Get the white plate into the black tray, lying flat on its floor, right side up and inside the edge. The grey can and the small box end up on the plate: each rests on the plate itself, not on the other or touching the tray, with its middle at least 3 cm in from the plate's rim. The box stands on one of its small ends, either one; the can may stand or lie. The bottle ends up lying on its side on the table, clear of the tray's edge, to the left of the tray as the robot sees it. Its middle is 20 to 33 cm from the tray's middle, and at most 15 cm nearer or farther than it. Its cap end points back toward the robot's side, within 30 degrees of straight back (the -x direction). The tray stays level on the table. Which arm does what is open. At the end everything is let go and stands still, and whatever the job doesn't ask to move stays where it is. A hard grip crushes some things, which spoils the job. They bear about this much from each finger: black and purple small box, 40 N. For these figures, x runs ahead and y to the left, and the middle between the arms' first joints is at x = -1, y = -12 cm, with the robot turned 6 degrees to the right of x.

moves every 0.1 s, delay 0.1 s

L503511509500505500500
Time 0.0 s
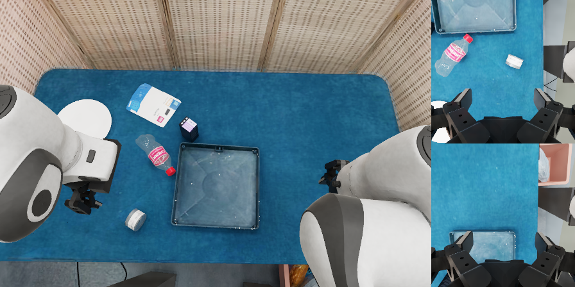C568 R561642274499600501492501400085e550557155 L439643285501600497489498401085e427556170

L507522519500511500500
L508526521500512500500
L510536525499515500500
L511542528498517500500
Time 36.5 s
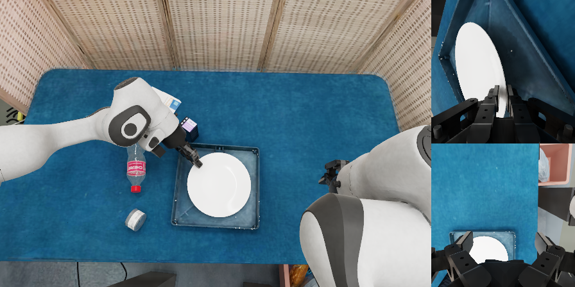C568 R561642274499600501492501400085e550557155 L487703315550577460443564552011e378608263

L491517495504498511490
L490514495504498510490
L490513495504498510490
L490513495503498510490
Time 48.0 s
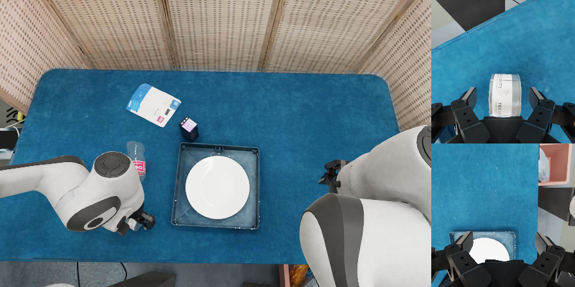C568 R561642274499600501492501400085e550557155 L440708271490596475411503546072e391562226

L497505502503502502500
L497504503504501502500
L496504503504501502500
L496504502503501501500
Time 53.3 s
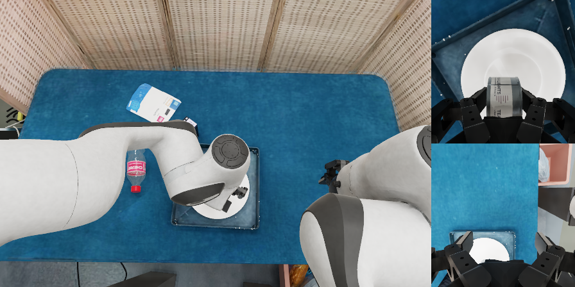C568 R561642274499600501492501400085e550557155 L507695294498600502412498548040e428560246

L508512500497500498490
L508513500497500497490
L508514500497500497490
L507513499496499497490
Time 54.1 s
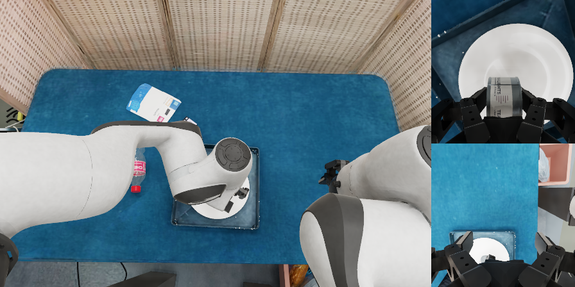C568 R561642274499600501492501400085e550557155 L508698295498600502412498548040e429563250

L505504499497500498490
L504504499497500498490
L503504499497499498490
L502504499
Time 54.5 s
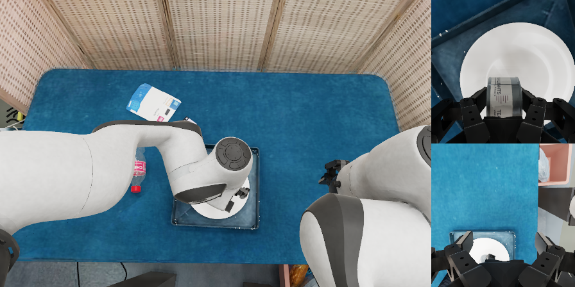C568 R561642274499600501492501400085e550557155 L509699294500600500412499548040e429564251

L500502500
L499501500
L498499500
L497498500
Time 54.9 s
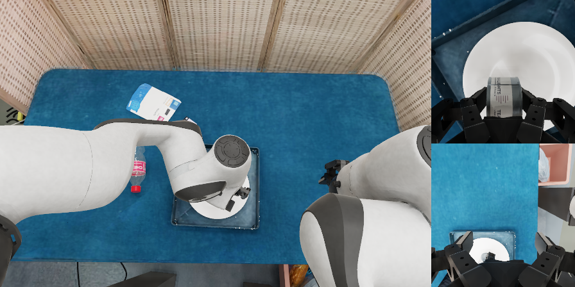C568 R561642274499600501492501400085e550557155 L510700294501600498412502547040e428565253

L497498500
L497498500
L497498500
L498498500
L498498500
L499498500
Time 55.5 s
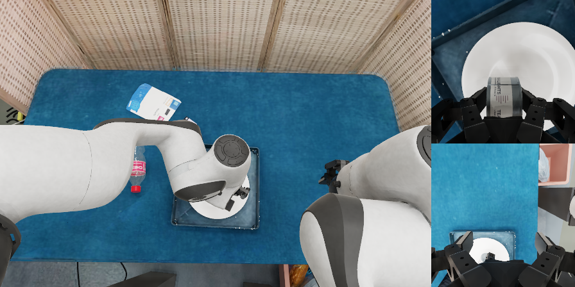C568 R561642274499600501492501400085e550557155 L510700294501600498412501547040e428565253

L499498500
hold
hold
L498499500
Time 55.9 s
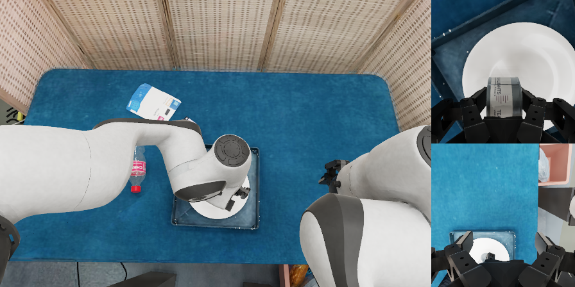C568 R561642274499600501492501400085e550557155 L510700294501600498412501547040e428565253

L499505501
L500510501
L500514501
L502516499
L506517498
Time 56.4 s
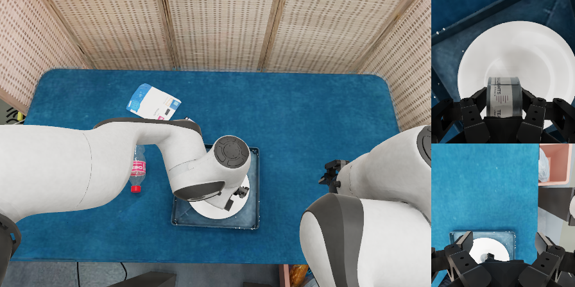C568 R561642274499600501492501400085e550557155 L508701295499600500412499547040e428565253

L509517498
L511517498499501497490
L512518499498501497490
L513516499498500496490
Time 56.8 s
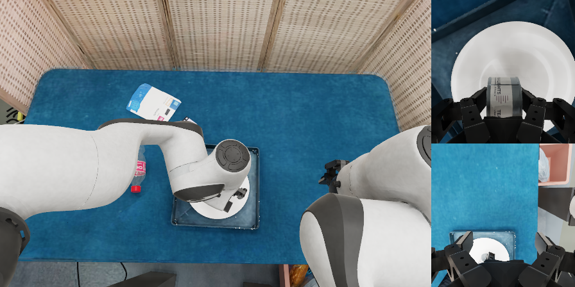C568 R561642274499600501492501400085e550557155 L507704295497600501412497548040e429566254

L513514499498500496490
L513512499498500496490
L512510499498500496490
L512509499498500496490
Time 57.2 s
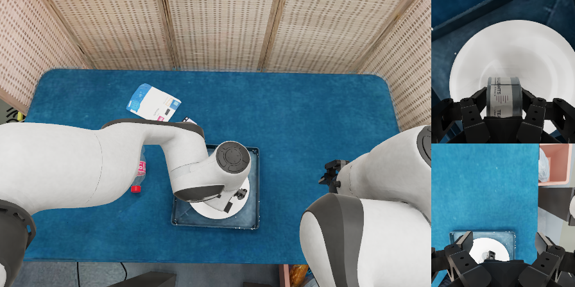C568 R561642274499600501492501400085e550557155 L508705295497600501412497547040e430567256

L511509499498500496490
L510508499498500497490
L507506499
L504503500
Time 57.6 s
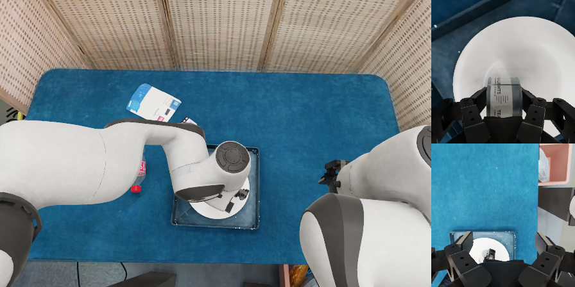C568 R561642274499600501492501400085e550557155 L510707295500600499412500547040e430569257

hold
hold
L498498501
L498498500
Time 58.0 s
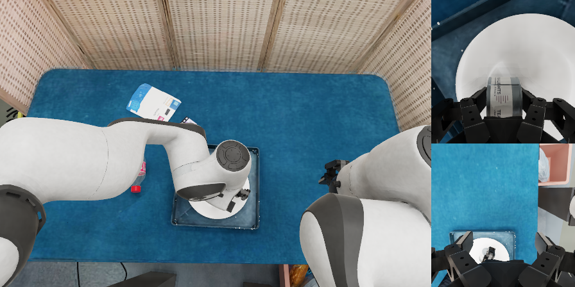C568 R561642274499600501492501400085e550557155 L511708295501600499412501547040e430570259

L498498500
L498498500
L498498500
L498498500
L498498500
L498498500
L498498500500501501535
L498498500500501501535
L498498500500501501535
L498498500500501501528
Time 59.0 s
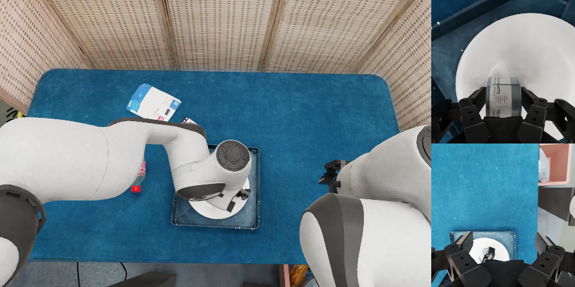C568 R561642274499600501492501400085e550557155 L511708295501600499412501547059e430569259

L498498500500500501515
L498499499
L498500499
L498500498
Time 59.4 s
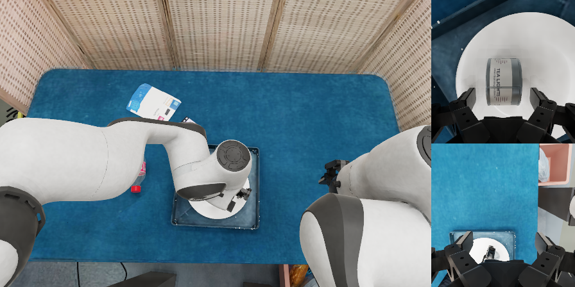C568 R561642274499600501492501400085e550557155 L511707295501600500412501547075e430569258

L498501498
L498500498
L499500498
hold
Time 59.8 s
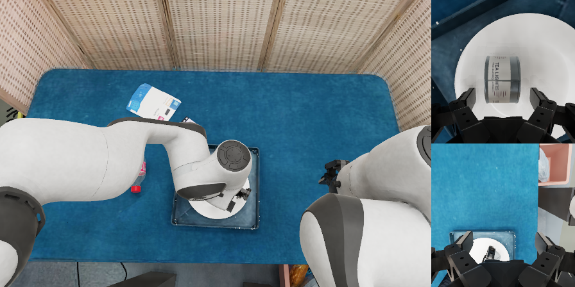C568 R561642274499600501492501400085e550557155 L511707295500600499412500548075e430569258

hold
L499483499
L499465499
L496444504
L491431509
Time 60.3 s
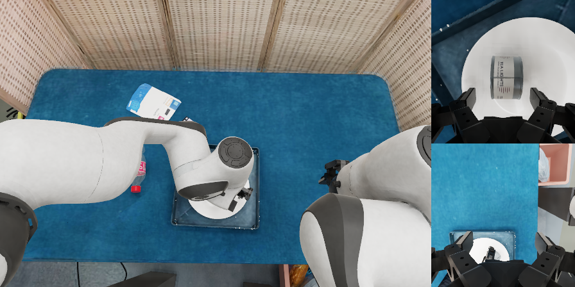C568 R561642274499600501492501400085e550557155 L512700294501600497411502546075e428566254

L480443520503503501500
L472462530503504501500e493481469
L469478535502505501500
L478490527500504500500
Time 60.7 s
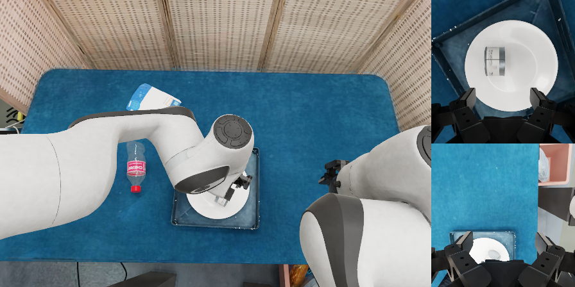C568 R561642274499600501492501400085e550557155 L505684302499600500413499550075e425559244

L482493530499504499500
L484494534499504498500
L482495541499505497500
L486497536499504497500
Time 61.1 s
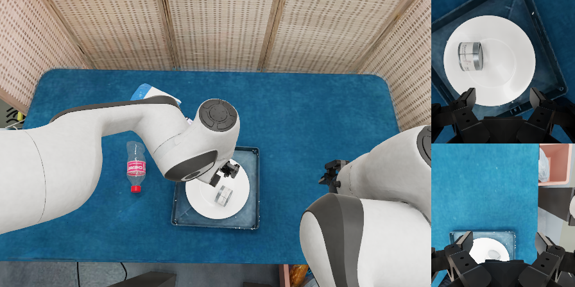C568 R561642274499600501492501400085e550557155 L498683311497600501415497553075e423559243

L485499537498504496500
L485501539498505496500
L483502543498506496500
L488503537498505496500
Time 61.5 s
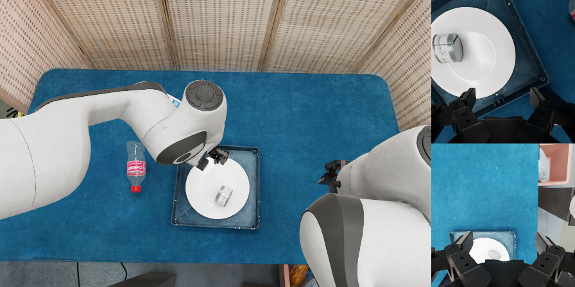C568 R561642274499600501492501400085e550557155 L492681319496600501417496555075e421560245

L488504539497505496500
L487505541498506496500
L485506544498506496500
L488507539498505496500
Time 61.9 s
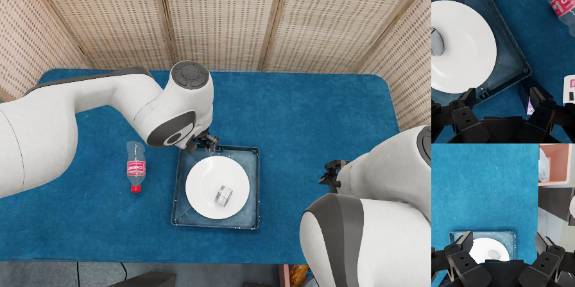C568 R561642274499600501492501400085e550557155 L485680329497600501419497558075e418563249

L490508535498505496500
L493509532498505497500e489521524
L495509529499505497500e491520523
L496509527499504498500
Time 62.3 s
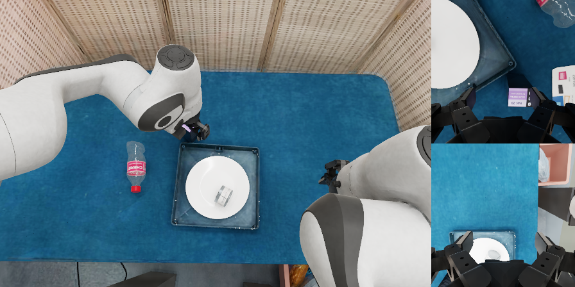C568 R561642274499600501492501400085e550557155 L480680338499600500421499561075e415566252

L498508523499503498500
L499509521499503498500
L499509520499503498500
L499510519499503498500
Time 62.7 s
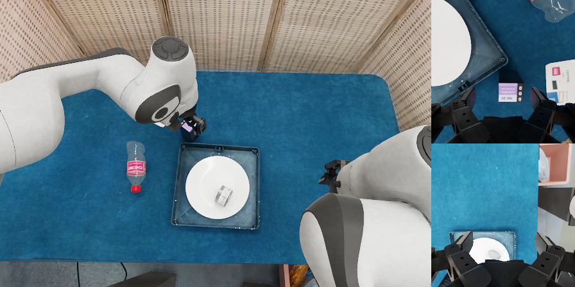C568 R561642274499600501492501400085e550557155 L479679341499600500422499562075e414567253

L499510519499503498500
L499511519499503499500
L500511517499503499500
L502511515
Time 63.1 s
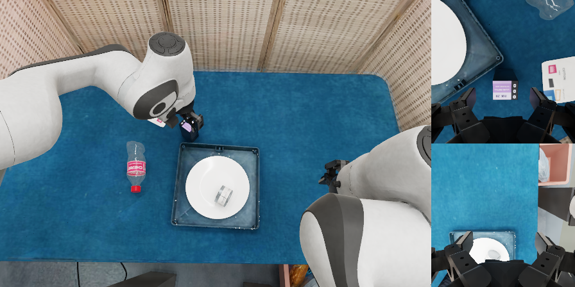C568 R561642274499600501492501400085e550557155 L477679343499600500422499563075e414568254

L503511513
L503511511
L503511511
L503511511
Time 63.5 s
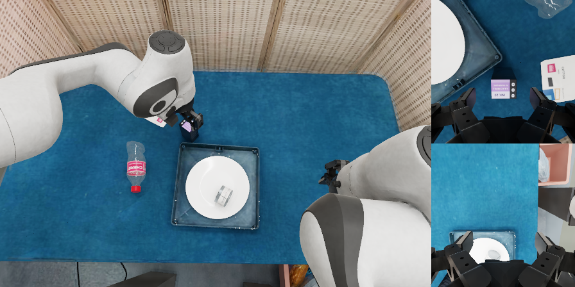C568 R561642274499600501492501400085e550557155 L477679344498600500423499564075e413570256

L503510509
L503509506
L502506503
L501502501
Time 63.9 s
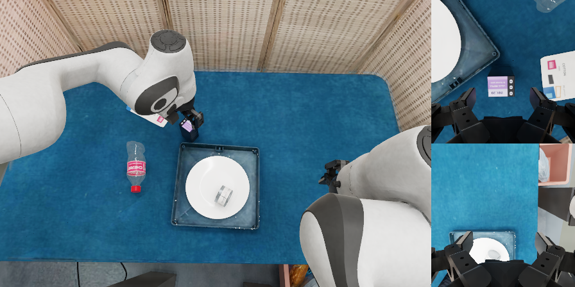C568 R561642274499600501492501400085e550557155 L478682346500600499424501565075e413572258

hold
L499496499
L499496499
L499496498
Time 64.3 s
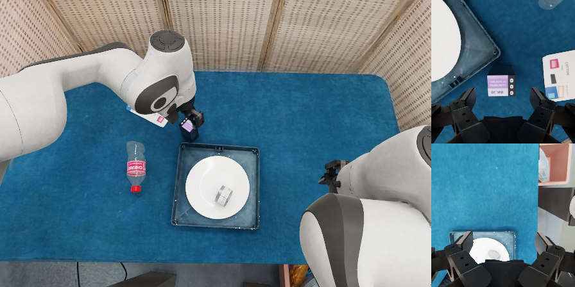C568 R561642274499600501492501400085e550557155 L479683346501600498424502565075e412573259

L499497498
L498497498
L498497498
L497497498
L497498498
L498498498
L498499498
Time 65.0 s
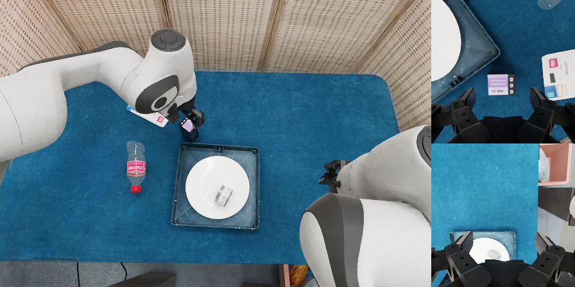C568 R561642274499600501492501400085e550557155 L478682347500600499424501565075e412573259

L499501497
L500502497
L500502497
L500501498
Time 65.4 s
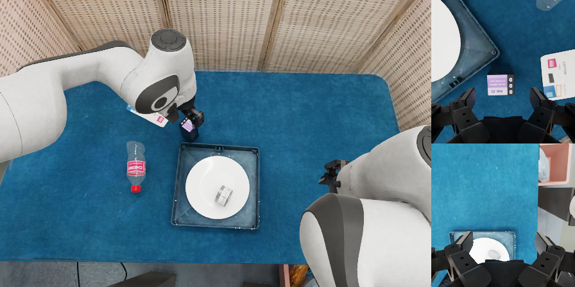C568 R561642274499600501492501400085e550557155 L478682346499600499424500565075e413572259

hold
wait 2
L500511500
L501520500500498499500
L501521501
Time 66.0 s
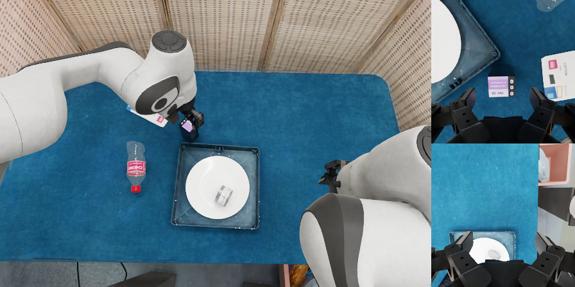C568 R561642274499600501492501400085e550557155 L478683345499600498424500565075e413572259

L504524503
L507525505
L510525505
L512523506
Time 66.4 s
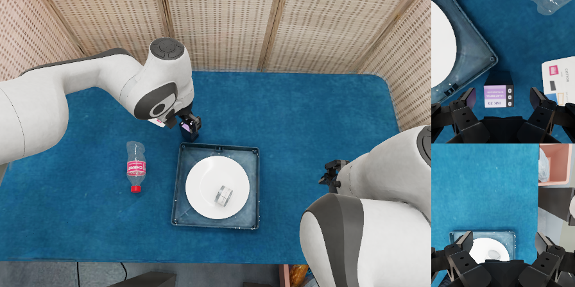C568 R561642274499600501492501400085e550557155 L476688345498600498424499564075e413573260

L512522506501498498500
L512521507501498497500
L511521506501498497500
L511521506
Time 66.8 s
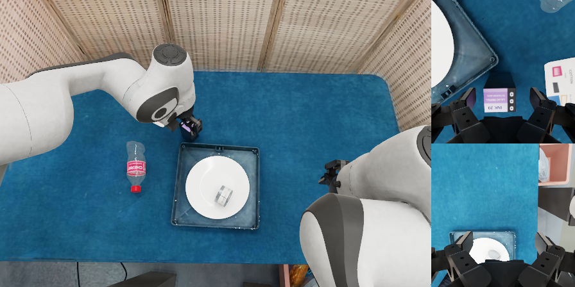C568 R561642274499600501492501400085e550557155 L476691345498600499423499564075e413574261

L511521506
L511518506
L511515506
L511512506
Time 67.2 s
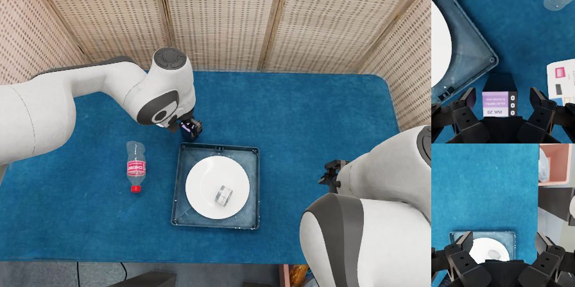C568 R561642274499600501492501400085e550557155 L476693344499600499423500564075e413575262

L510511507
L509510506
L506507506
L504503506
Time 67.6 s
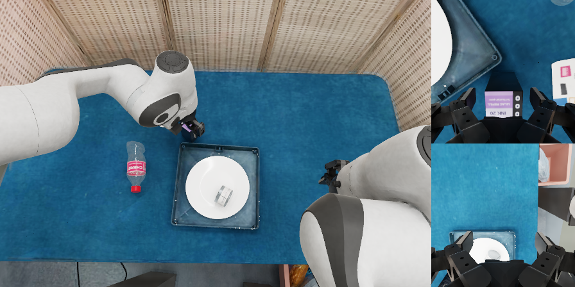C568 R561642274499600501492501400085e550557155 L479696345500600499423500563075e413577263

L501500505
L499498503
L499497501
L498498499
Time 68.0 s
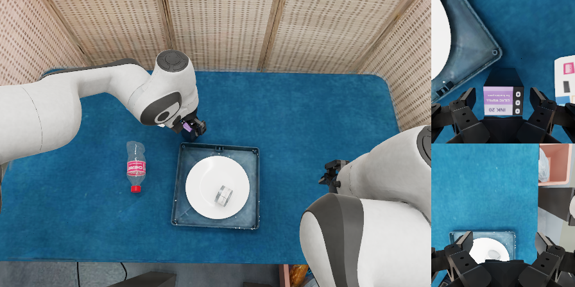C568 R561642274499600501492501400085e550557155 L479696347501600499422501563075e412579265

L499498498
L499498497
L499498497
L498498497
L498498498
L498498498
L498499498
L498498498500500501467
L498498498500500501467
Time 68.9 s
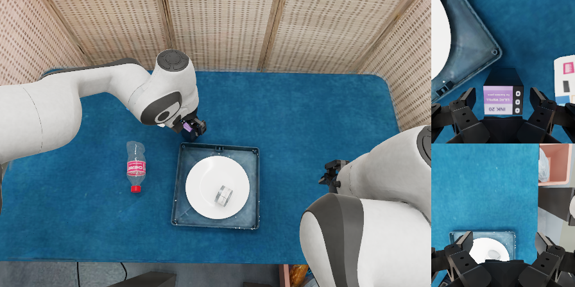C568 R561642274499600501492501400085e550557155 L479696346501600499422501563074e412579265

L499498498500500501467
L499498499500500501483
L499498499
hold
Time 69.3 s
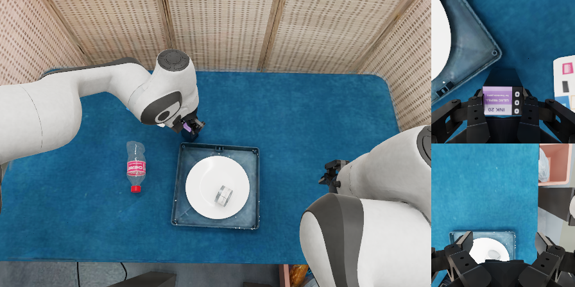C568 R561642274499600501492501400085e550557155 L479696346500600499422501563042e413578264

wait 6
L500485499
L500469499
L500448498
L500432498
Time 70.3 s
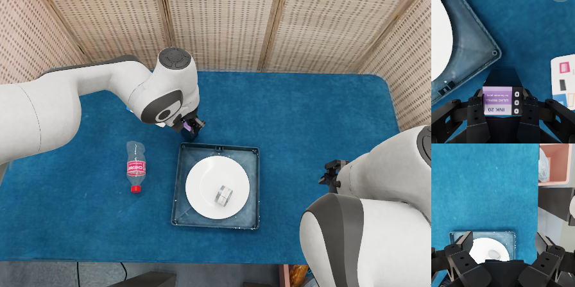C568 R561642274499600501492501400085e550557155 L480688346499600500422499562042e414574261

L503438487
L507451476499500499500
L508469470499499498500
L511490462498498498500e511476470
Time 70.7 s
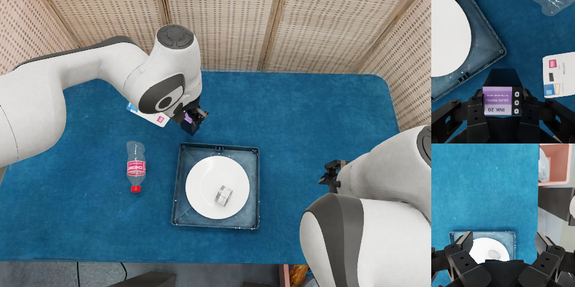C568 R561642274499600501492501400085e550557155 L483673340498600500421499561042e416566253

L512503458499497498500e512478472
L514509458500495497500
L516511457501494497500
L516510458501493497500
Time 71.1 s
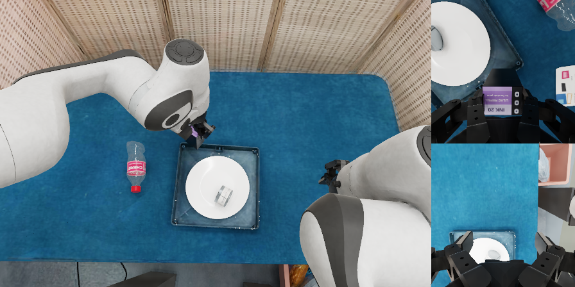C568 R561642274499600501492501400085e550557155 L487675328498600498419499559042e419562247

L516509460501493497500
L517508461502493497500
L517508463502493498500
L516507466502494498500
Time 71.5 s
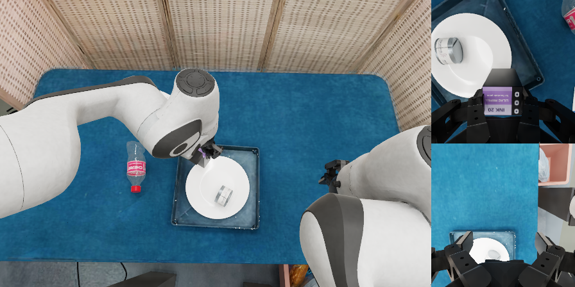C568 R561642274499600501492501400085e550557155 L492679314498600497416500554042e423558241

L512504476502495498500
L510505483502495497500e515491483
L509505489502496497500e512494488
L509506493502496496500
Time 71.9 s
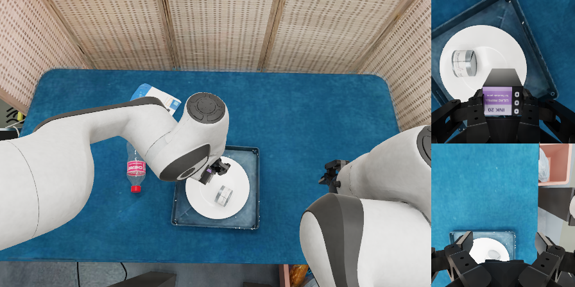C568 R561642274499600501492501400085e550557155 L495682305497600497414499551042e426556236

L510505494502497496500
L512504495502497496500
L513502496502498496500
L513501497502498496500
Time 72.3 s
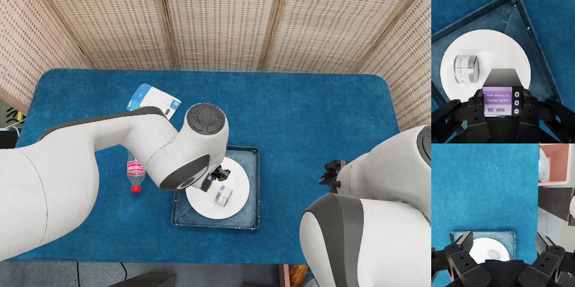C568 R561642274499600501492501400085e550557155 L495685302497600497413499549042e427555235

L512501498502498497500
L512501499502498497500
L511500501502498497500
L510499503502499497500
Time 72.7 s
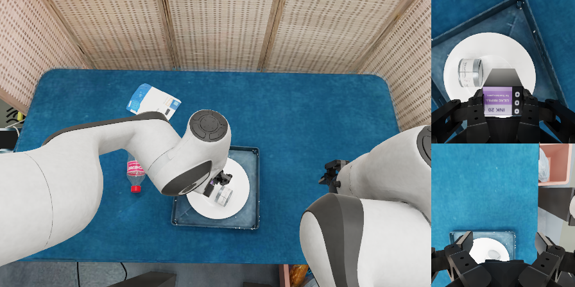C568 R561642274499600501492501400085e550557155 L496686300497600497413499548042e428555235

L509498505502499496500
L508497506503499496500
L508497507503499496500
L507497507502499497500
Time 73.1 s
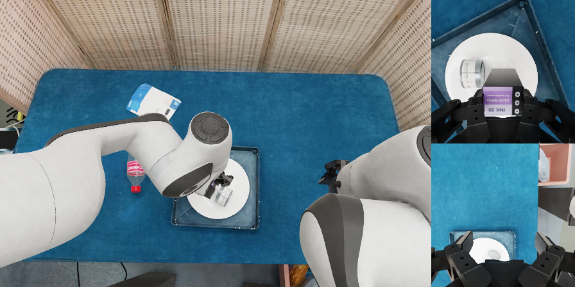C568 R561642274499600501492501400085e550557155 L497686300498600498412499548042e429555235

L505497505
L504497503
L504497502
L503498501
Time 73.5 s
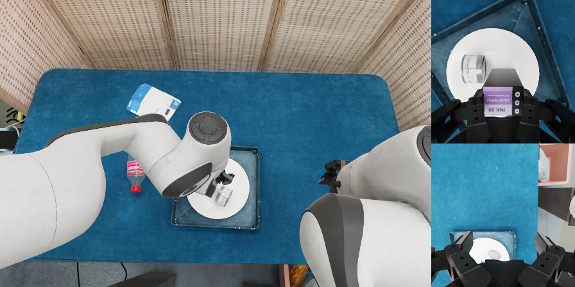C568 R561642274499600501492501400085e550557155 L498686301500600499412500547042e429555235

L502498501
L501499501
L500499502
hold
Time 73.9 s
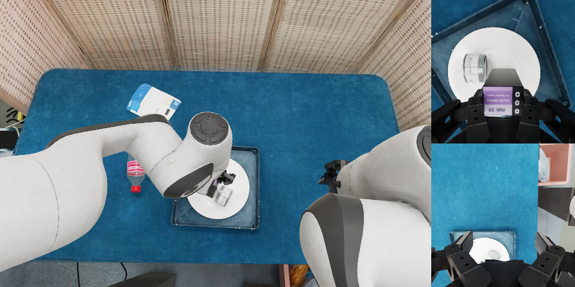C568 R561642274499600501492501400085e550557155 L499686301500600499412500547042e429555235

hold
hold
hold
hold
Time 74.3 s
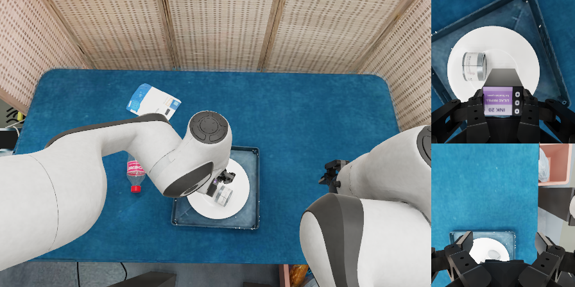C568 R561642274499600501492501400085e550557155 L499686301500600500412500547042e429555235

L500506499
L499510499
L499513499
L501513500
L502513501
